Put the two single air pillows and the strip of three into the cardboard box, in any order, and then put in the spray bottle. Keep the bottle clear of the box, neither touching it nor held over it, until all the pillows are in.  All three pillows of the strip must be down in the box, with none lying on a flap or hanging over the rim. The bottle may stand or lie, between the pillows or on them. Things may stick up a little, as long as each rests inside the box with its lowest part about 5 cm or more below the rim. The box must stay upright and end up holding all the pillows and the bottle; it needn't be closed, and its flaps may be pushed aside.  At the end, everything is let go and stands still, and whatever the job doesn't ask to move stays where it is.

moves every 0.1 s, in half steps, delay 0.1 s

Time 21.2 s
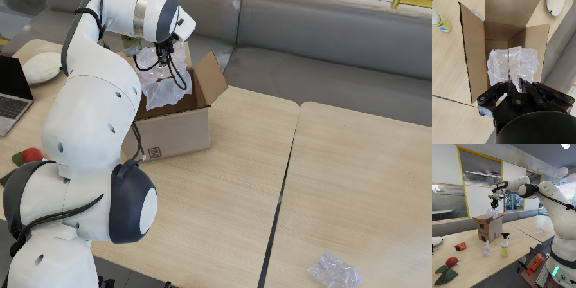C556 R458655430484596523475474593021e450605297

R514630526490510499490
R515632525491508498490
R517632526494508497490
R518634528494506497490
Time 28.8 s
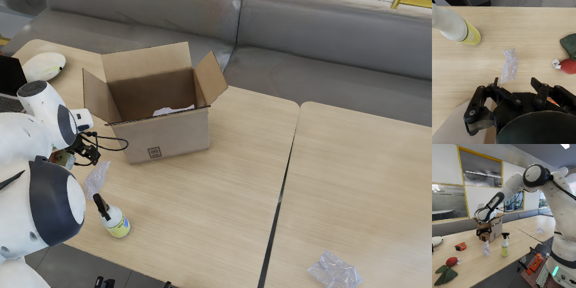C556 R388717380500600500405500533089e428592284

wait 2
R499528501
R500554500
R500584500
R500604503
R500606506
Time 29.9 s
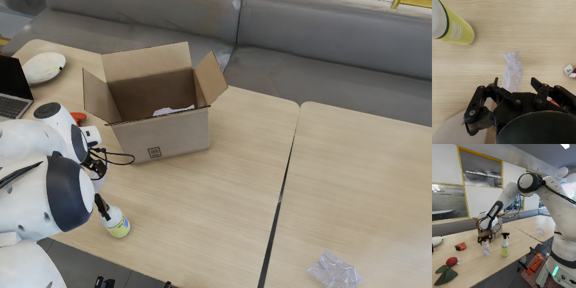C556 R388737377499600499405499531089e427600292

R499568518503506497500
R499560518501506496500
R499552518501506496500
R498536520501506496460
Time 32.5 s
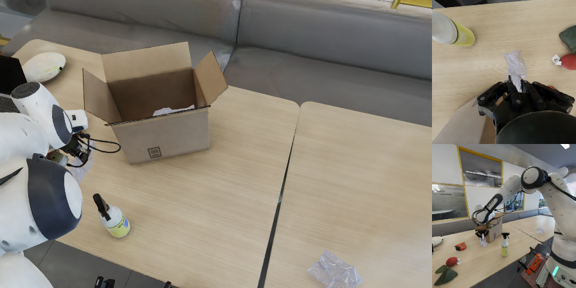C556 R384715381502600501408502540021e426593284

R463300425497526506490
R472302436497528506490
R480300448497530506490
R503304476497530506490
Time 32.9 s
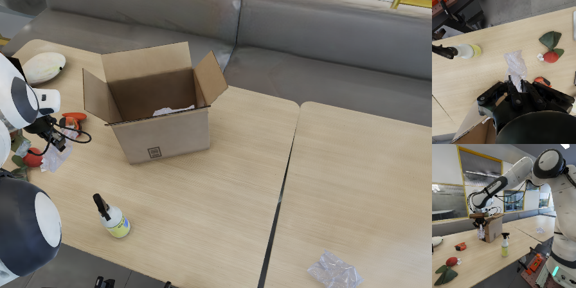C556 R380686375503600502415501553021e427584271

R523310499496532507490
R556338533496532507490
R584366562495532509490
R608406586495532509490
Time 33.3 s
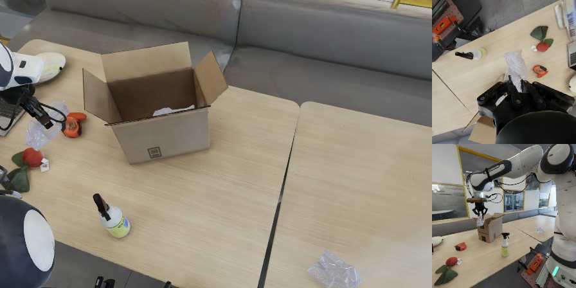C556 R385658378504600503425501566021e429581266

R617438603493532510490
R618468614495532512490
R614484622496532513490
R611490624503532514490
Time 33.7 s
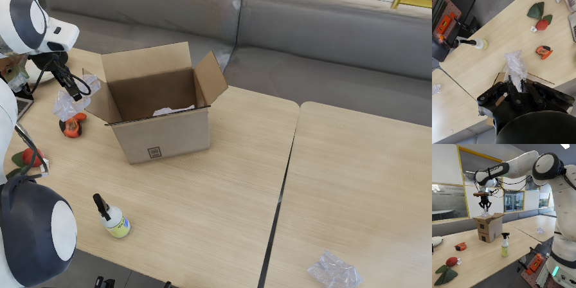C556 R408648393505600503439501579021e432585274

R610488626510530512490
R612484626518528513490
R612480626525526515490
R613488631530526514490
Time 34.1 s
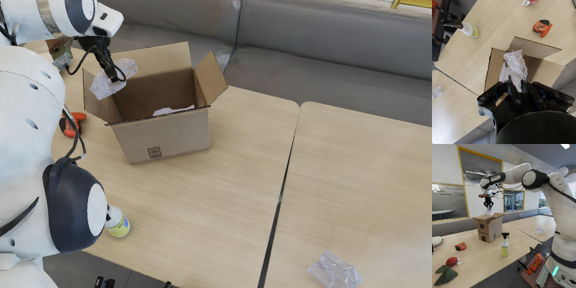C556 R429648411505600508453495588021e436593287

R614500633532524513490
R606536630530522514490
R597568625529520513490
R575608610523518513490
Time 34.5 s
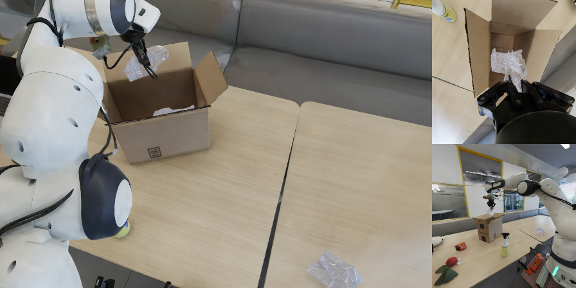C556 R449651429506598521466482592021e442602295

R559634595519518512490
R536650576513512512490
R522656564509508511490
R513648548506504511490
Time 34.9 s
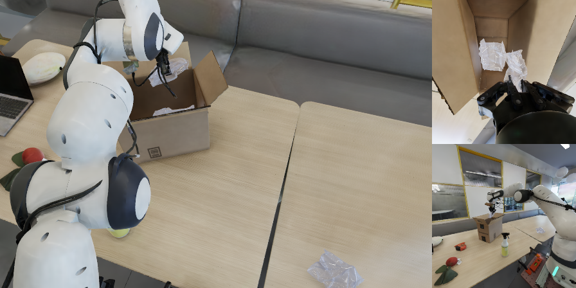C556 R460675442507596528475475593021e445614303

R510638539505502510490
R505618530503502511490
R504602523503502511490
R501578520505500510490
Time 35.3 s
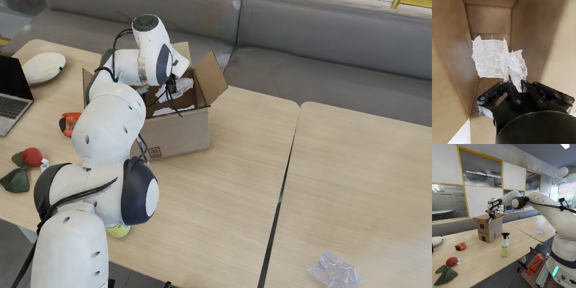C556 R462699446507596526476476594021e446626309

R499562516505500510490
R499542513505500510490
R500528511505500510490
R500508511505500510540
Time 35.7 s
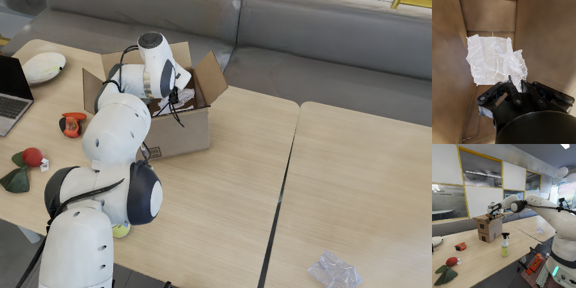C556 R462712447507596526476477594021e446633311

R500496511506500508540
R500488511507500510540
R500486508506500508538
R500486506505500510529
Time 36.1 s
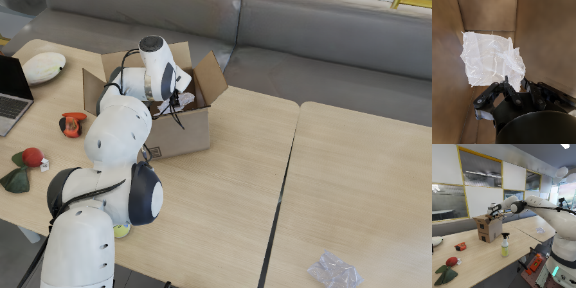C556 R462715447507596526476476594045e447634311

R500486506505500510519
R502488504503500508510
R501488501
R499492499
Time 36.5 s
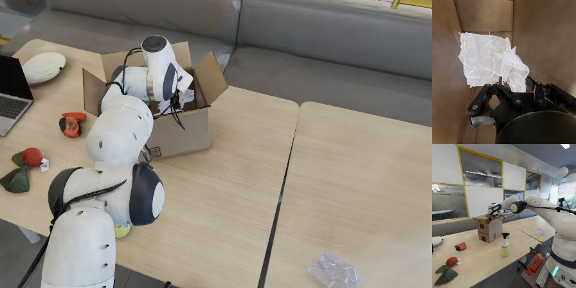C556 R462714448504596528478474594069e447634311

R494494497
R493496496
R493496496
R496498496
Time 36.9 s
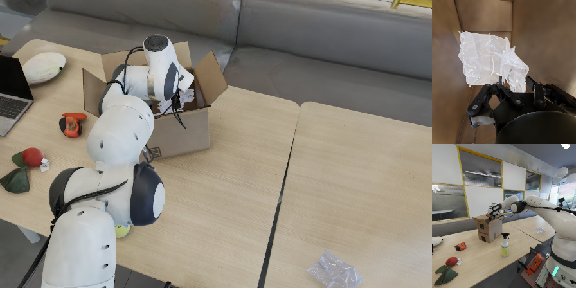C556 R462713449503596528478473594069e447634311

R498500496
R500502494
R503502494
R503502494
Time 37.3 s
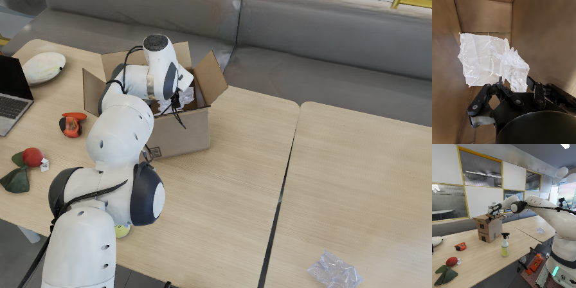C556 R461713449503596529477473594069e447634311

R501502496
R500500497
hold
hold
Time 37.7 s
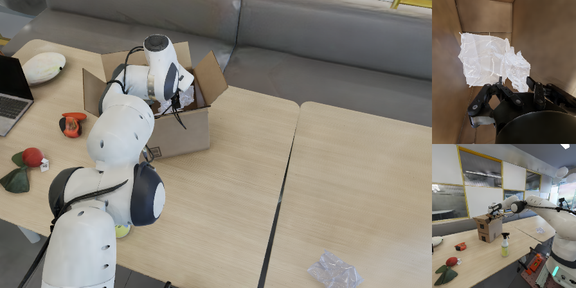C556 R462713448502596528477473594069e448634311

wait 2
R501472493
R502444489
R505394480497500500505
R506356470496500499505
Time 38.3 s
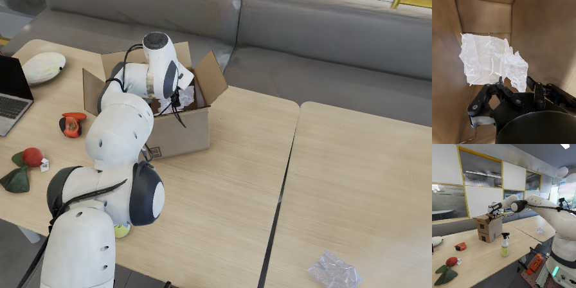C556 R462709448502596529477473593070e448631310

R510328463494500500518
R511316456496500499514
R527324441491500498512
R541338426489500498500
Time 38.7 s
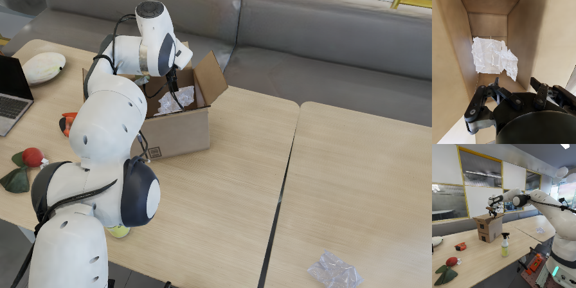C556 R463683444502596527477474594087e448620306

R571374400480502498500
R596406382476502500500
R617450368473502500500
R628480362472502501500
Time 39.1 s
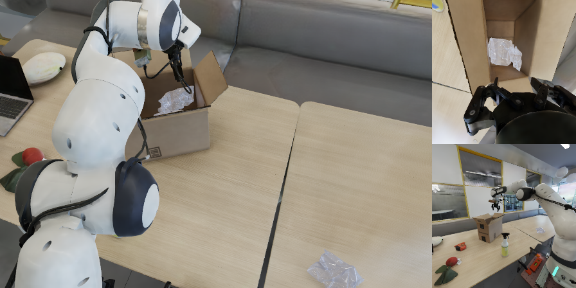C556 R472661430502598518477483596089e451608299

R621500367473502502500
R610508373475502504500
R593506387482502502500
R581504401487502502500
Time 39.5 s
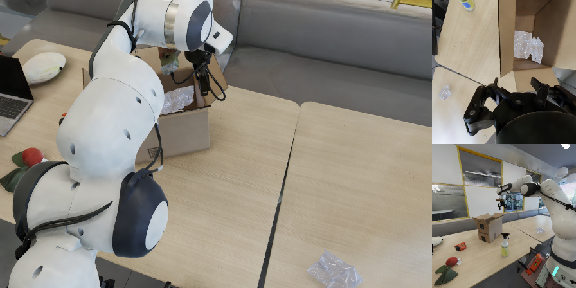C556 R491660410501600504477496597089e456600291

R566502417493502502500
R555500428
R543498447
R534498463
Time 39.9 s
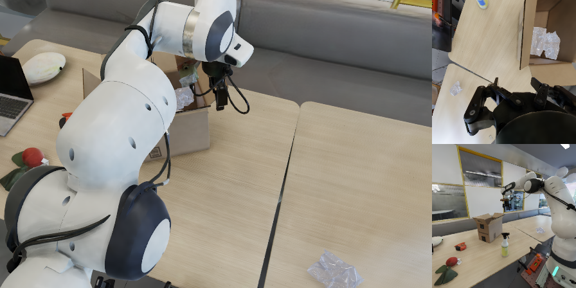C556 R501660397500600498477501597089e458594285

R523500484
R517500499
R513500509506502500500
R513500515507502498500
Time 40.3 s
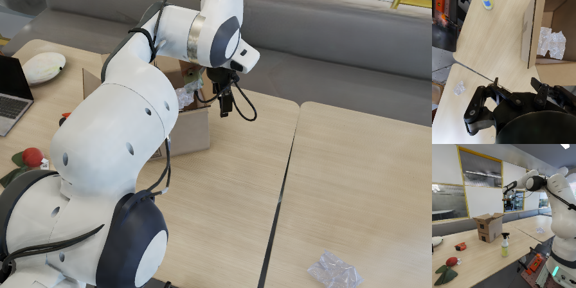C556 R503660391499600497477503597089e458592282

R515500516506504497500
R516500515506504497500
R513500512
R509500511
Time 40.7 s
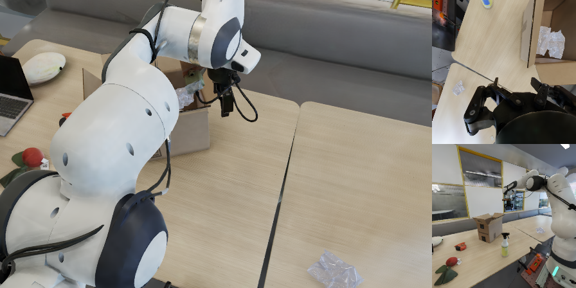C556 R504660392499600499477501597089e458591281

R503500508
R499502507
R497502506
R499502504
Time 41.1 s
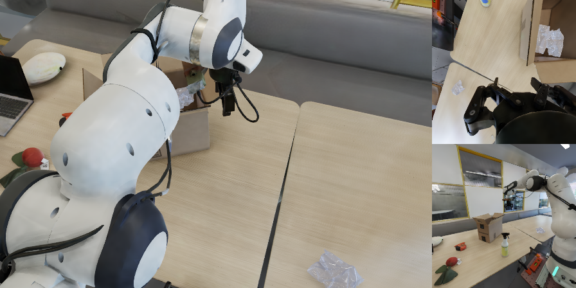C556 R505660393500600500477500597089e458591281

R502502504
R502502504
R503502503
R502500504
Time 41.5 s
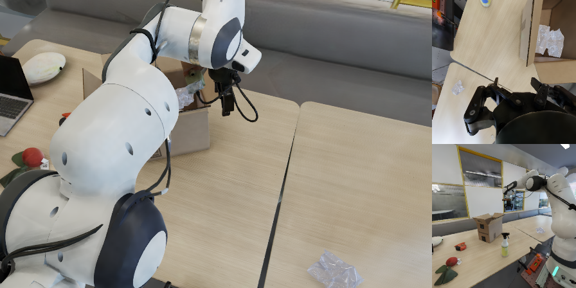C556 R504660393500600500477500597089e458591282

R502500504
R502498504
R502498504
hold
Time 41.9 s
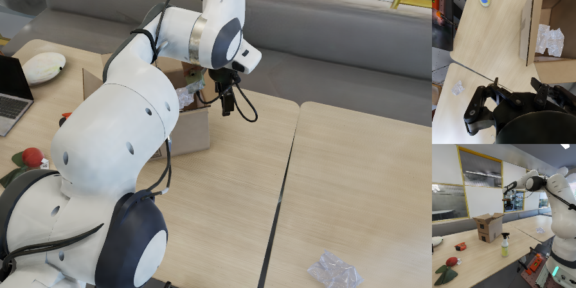C556 R505660393500600500478500598089e458592282

hold
hold
hold
hold
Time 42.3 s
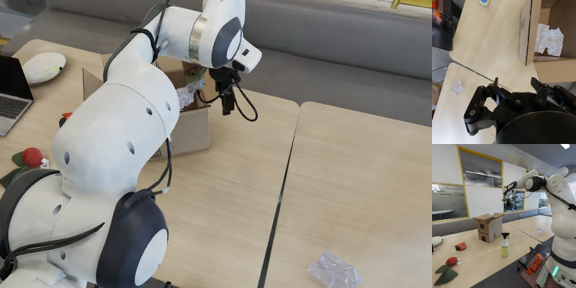C556 R505660394500600500478500598089e458592282

R498500496
R505510491497502503500e503500500
R526540481496506507500e510508507
R555582461491512513500e520520516
R588632434487520520500e531532526
R617674406484526526500e540546534
R642702378483532528500e547558541
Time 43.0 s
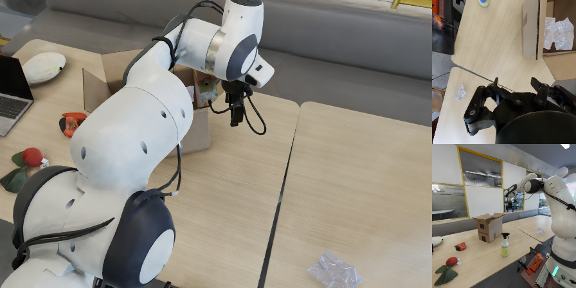C556 R513671388493600496487503599089e461595285

R605648407489522520500e534544528
R615650391492528517500e535548530
R628648368495536514500e534552528
R660656327496546510500e538560530
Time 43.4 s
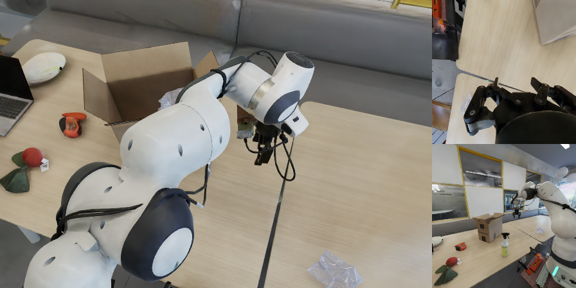C556 R533697371480597490504511599089e468604290

R626616361497532506500e529546522
R637606343499536499500e529550522
R643588330501540493500e526554522
R665572301502544483500e525558523
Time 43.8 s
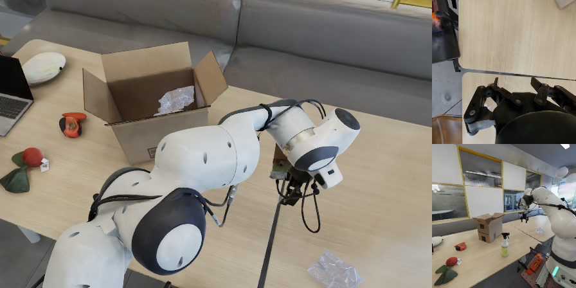C556 R556716347474596493526514595089e474613294

R623550344502530486500e518542516
R623530341502528480500e515542516
R620510347502526474500e511544518
R627490339500526470500e508544518
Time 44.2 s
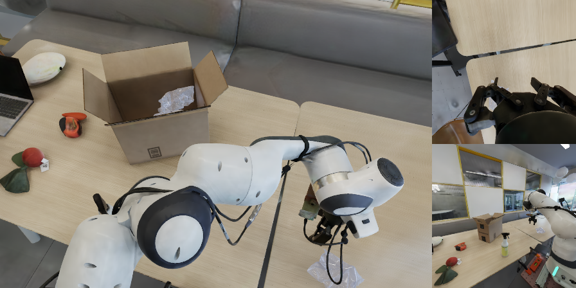C556 R577722322481598499546510588089e478620296

R617478344499522469500e506542517
R593476370499518472500e503534514
R560484408498510479500e498524511
R529496445498504487500e495514509
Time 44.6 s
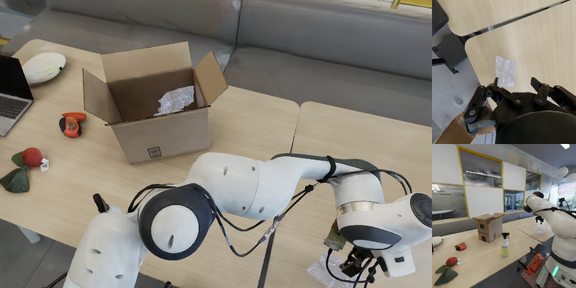C556 R595717302495600501558502581089e480626298

R510506468498500493500
R501510479
R498512479
R498510476
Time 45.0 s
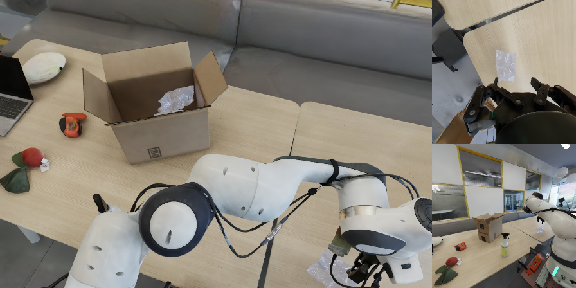C556 R598716299498600500559501581089e480628299

R499510475
R498508479
R498504487
R498500496
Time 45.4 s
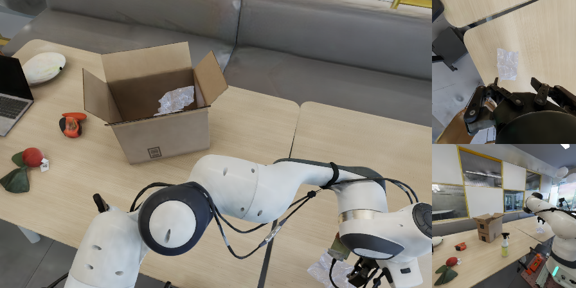C556 R598718296499600500559501581089e480628299

hold
R499498504
R499498504
hold
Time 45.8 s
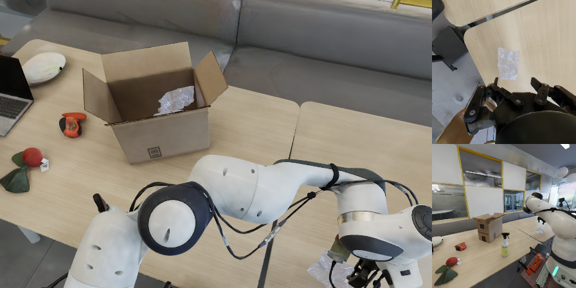C556 R598718296500600500559501581089e479628299

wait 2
R493528502
R489558503500498500500
R485588505
R486610503
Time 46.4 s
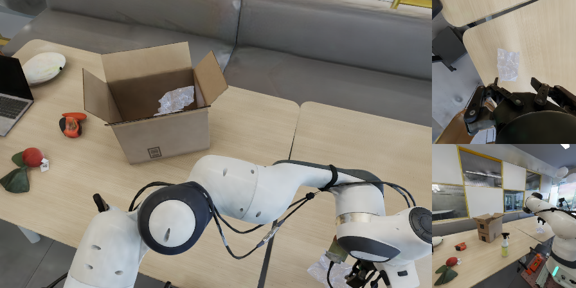C556 R597721296500600501559500581089e479629299

R492610500
R497604497
R503592494
R507582495
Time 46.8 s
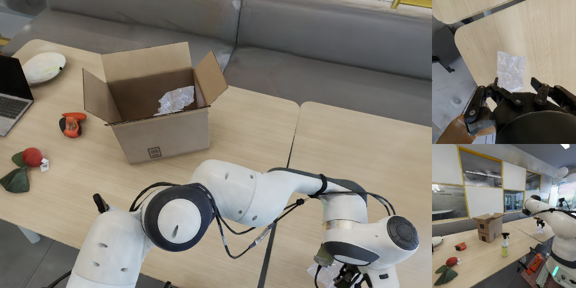C556 R594735297500600500558500581089e479634301

R510568495
R511558497
R513538501501498501460
R514524502501498501460
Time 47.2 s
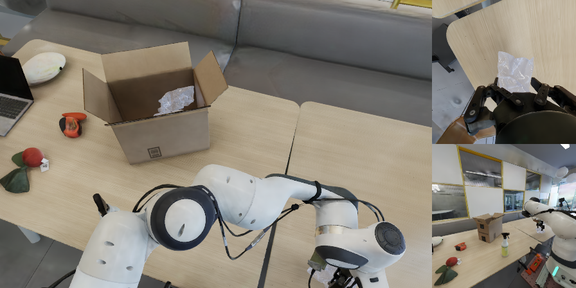C556 R593744296500600499558501581087e480639302

R514514505501498501460
R514512505503498500460
R514512505501498501460
R510512504501498501460
